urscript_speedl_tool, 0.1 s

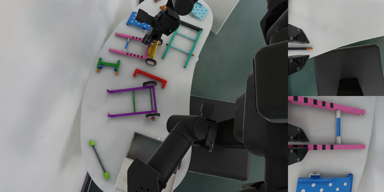R 6 932 544, -41 91 12, 29 0 96, 12. L 215 909 32, -1 100 0, 95 1 -31, 26. Camera 963, 0 97 24, 100 0 0

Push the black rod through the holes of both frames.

speedl(in_tool([0.000, 0.000, 0.000, 0.00, 0.00, 0.00]), a=5) # right
rq_move(255) # right
speedl(in_tool([0.001, -0.013, 0.058, 0.00, 0.00, 0.00]), a=5) # left
rq_move(194) # left
